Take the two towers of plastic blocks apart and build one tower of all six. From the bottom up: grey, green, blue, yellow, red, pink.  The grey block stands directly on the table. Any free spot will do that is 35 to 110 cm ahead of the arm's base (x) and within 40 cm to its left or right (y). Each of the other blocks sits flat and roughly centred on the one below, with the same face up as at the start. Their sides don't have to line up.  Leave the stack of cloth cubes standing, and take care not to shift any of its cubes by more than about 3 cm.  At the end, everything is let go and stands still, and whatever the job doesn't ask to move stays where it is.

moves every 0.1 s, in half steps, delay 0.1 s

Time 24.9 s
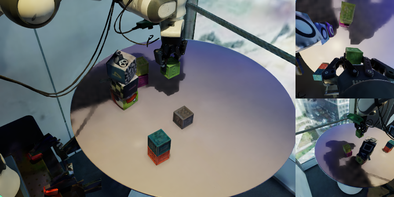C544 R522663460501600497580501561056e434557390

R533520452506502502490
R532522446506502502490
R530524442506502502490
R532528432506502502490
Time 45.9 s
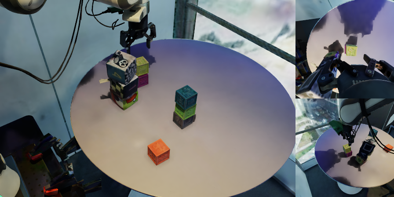C544 R490665490500600499587501550088e423556401

R496520505
R496514505
R496508505
R496504505
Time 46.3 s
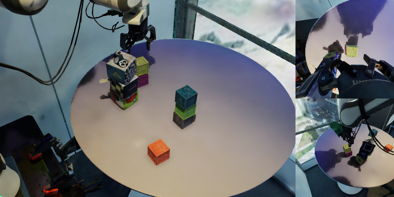C544 R490667490500600499587501550088e423557401

R496502505
R496502505
R498502503
hold
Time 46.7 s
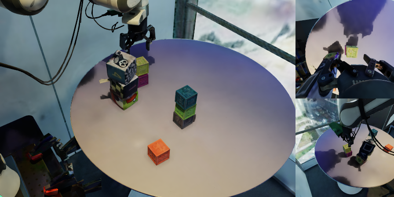C544 R490667491500600500586500550088e423557402

hold
hold
hold
hold
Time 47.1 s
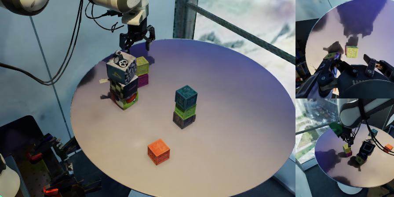C544 R490667491500600500587501550088e423557402

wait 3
R503510500
R507522498
R509544494500496500500
R513562492500494500500
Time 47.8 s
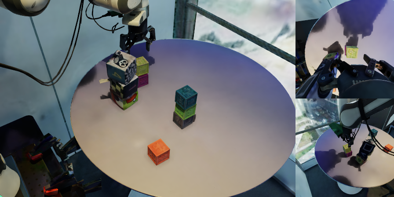C544 R490669491500600500587500550088e424558402

R510572493500494500500
R506576495500494500500
R502562497500494500500
R501548498500494500500
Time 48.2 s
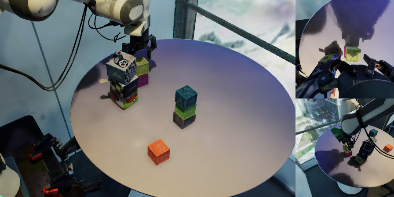C544 R491680490500600500587500550088e426562404

R501526498500494500460
R503508500500494500460
R503498500500494500460
R503496500500494500460
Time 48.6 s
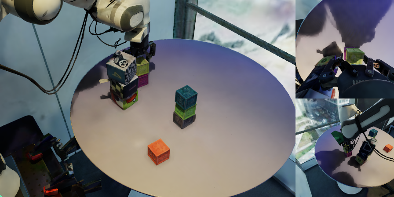C544 R491684490500600500587501550067e427564405

R503496500500494500460
R503496500500494500460
R502496497500496500460
R502496497500496500460
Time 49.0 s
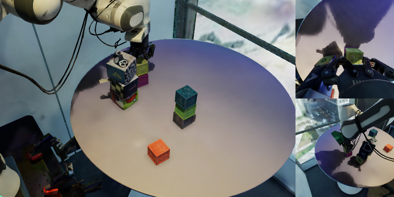C544 R491684490500600500585500552055e427564405

R502496497500498500460
R502496497
R502496497
R502496497
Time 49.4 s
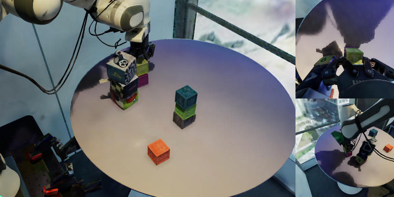C544 R491684490500600500585500553055e427563405

R502496497
R501478498
R501460498
R515432486
R528408471
R551394443
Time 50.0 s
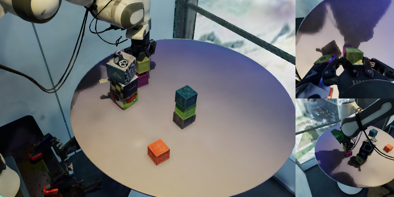C544 R494678490501600501585498553055e427561403

R570390422
R569408416496498505490
R560426422498498506490
R547442433498498506490
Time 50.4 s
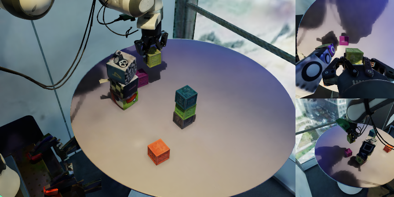C544 R507663478503600500584497553055e428556397

R526460455500498507490
R524464453500498507490
R527464450500498507490
R537458440498498506490
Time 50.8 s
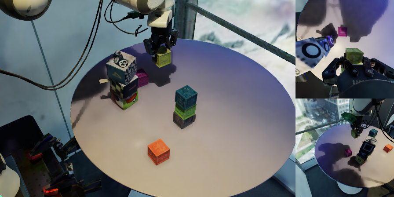C544 R514658471503600500584498555055e429554393

R528462448498498506490
R529462444500498507490
R528464441500498507490
R533464435500498507490
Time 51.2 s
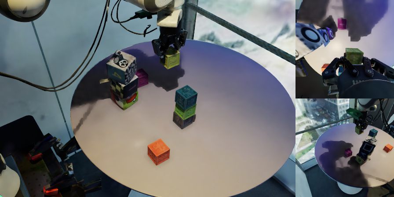C544 R522653462503600500583498556055e430553389

R525470446500498507490
R524472441500498507490
R522474437500498507490
R526474427501498506490
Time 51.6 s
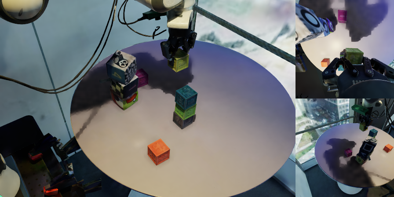C544 R528650452503600499582498557055e431552386

R517476440501498506490
R511482434502498507490
R503486428501498508490
R500490423500498507490
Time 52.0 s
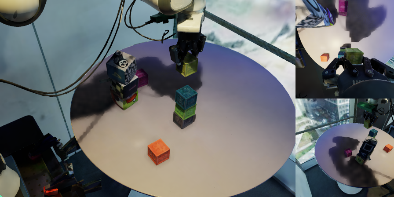C544 R535647441503600499581498558055e432551382

R494492434500498507490
R487500443501500506490
R480508456502500507490
R478514462502500507490
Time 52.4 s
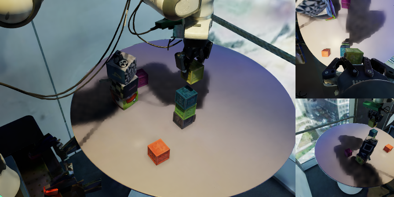C544 R536647432502600499581499559055e432549380

R481514469
R484510478
R485510489
R485512497
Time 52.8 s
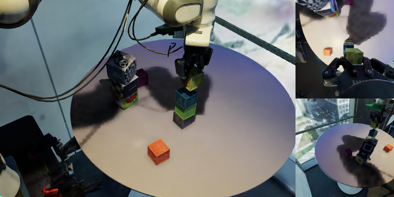C544 R536650428500600498581501559055e432549378

R486514499
R487516501
R487518501
R489514502
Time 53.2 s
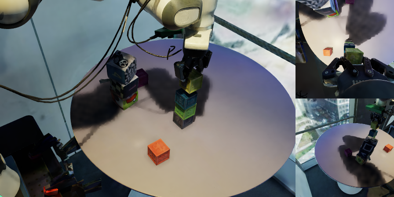C544 R535652428500600498581501559055e432549378

R492508501
R493504502
R493502502
R493502502
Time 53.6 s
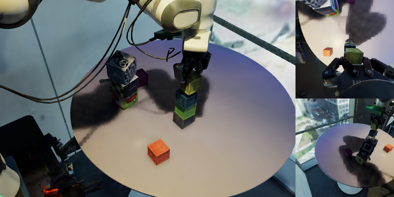C544 R535653427500600498581501559055e432549378

R493502502
R493502502
R492502504
R493500502
R494498501
R494498501
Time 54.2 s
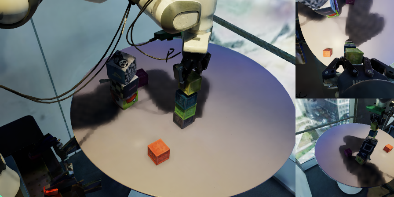C544 R535653428500600499581501559055e432549378

R494498501
R494498501
R490504500
R486512502
R484516501
R484518501
R488514503
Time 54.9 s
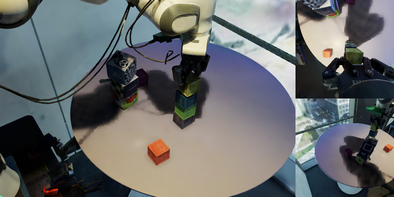C544 R534656427499600500581501559055e432549378

R489510505
R491504506501500498520
R494500505501500498520
R494500505500500500520
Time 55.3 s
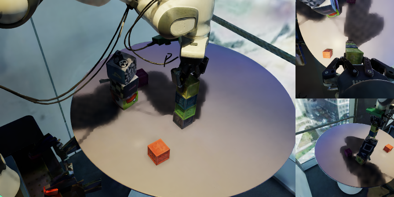C544 R533657427500600500581500559061e432549378

R494500505500500500514
R494500505500500500505
R494500505
R494500505
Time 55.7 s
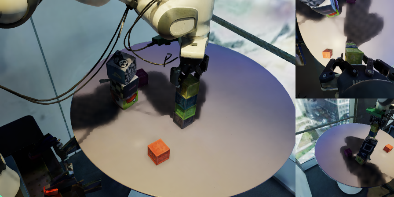C544 R533657427500600500581500559075e432549378

R494500505
R494500505
R494500505
R495498504
hold
R498482499500502500513
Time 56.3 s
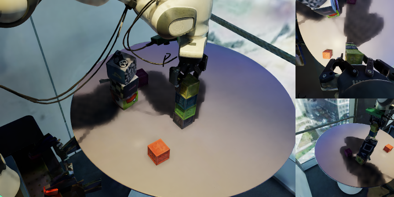C544 R532657428500600500581500559075e431548378

R500468497500502500513
R496434492500502500511
R492404487
R474386458
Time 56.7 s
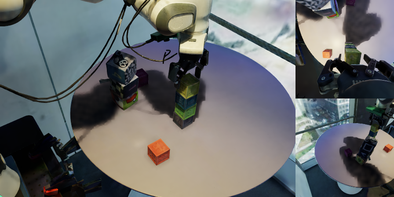C544 R533651428502600501581498559088e429546376

R458378435
R447410417496502505500
R438444405496502505500
R433476402496502505500
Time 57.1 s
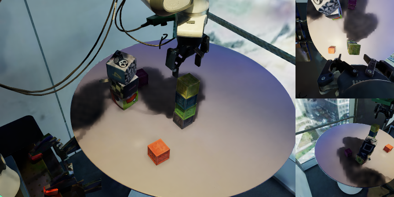C544 R528635420502600501581497558088e421540371

R435510406496502505500
R439530411
R445542415
R454558424498502499500
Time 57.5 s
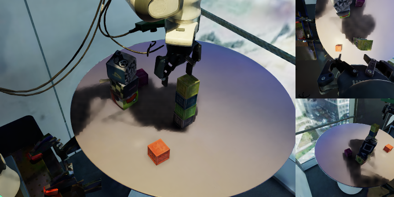C544 R519638407500600501582500557088e413535366

R459566430
R464572437
R470576443498502499500
R475580449
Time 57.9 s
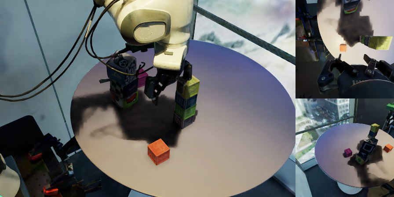C544 R513649399499600501583500555088e410534363

R480582453
R484584458
R490588463498500499500
R494588468
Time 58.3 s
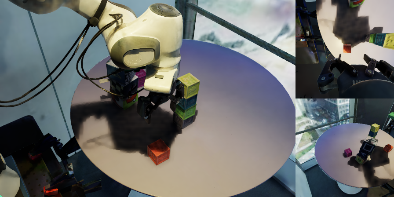C544 R509661392500600501584500554088e411534363

R502568477
R507562483
R511552488
R511548491
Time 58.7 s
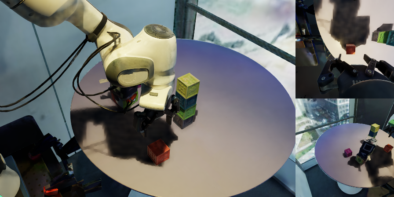C544 R507670389500600500584500554088e414535364

R511544491
R513538492
R515530493500500500500
R515526496
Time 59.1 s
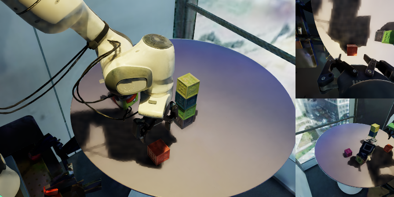C544 R506676389500600500584500554088e417536365

R515526496
R514526498
R514528498
R516524499
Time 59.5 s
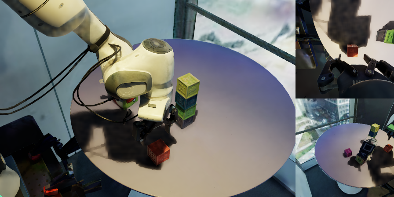C544 R506678388500600500584500554088e419537365

R516518499
R516514499
R516510499
R516508499
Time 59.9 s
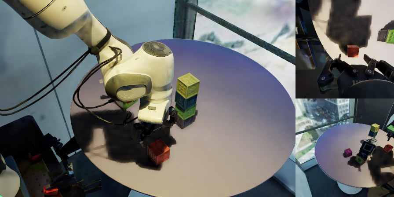C544 R506680388500600500584500553088e420538366

R516508499
R516508499
R516506499
R513506502
R512502504
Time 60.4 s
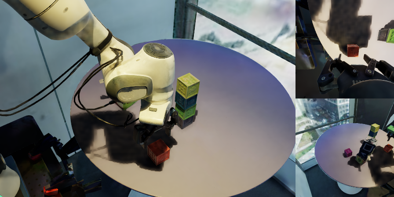C544 R507680387500600500584500554088e420538366

R508502506
R505500506
R505500506
R504498505
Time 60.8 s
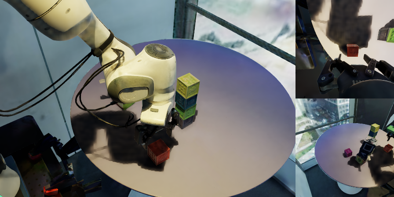C544 R508681387500600500584500554088e421539366

R504498505
R504498505
R504498505
R504498505
R504500505
R502500504
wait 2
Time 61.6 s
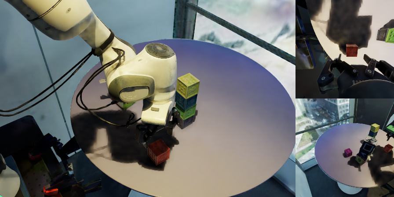C544 R508680388501600500584499554088e422539366

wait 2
R502512501
R503524502
R508546503499496502500
R514564505
R512574504
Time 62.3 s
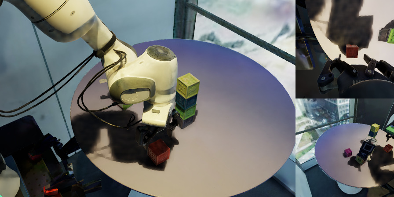C544 R508685388499600500584500555088e425541367

R510578503
R509566501
R509552501
R509528501501498498460
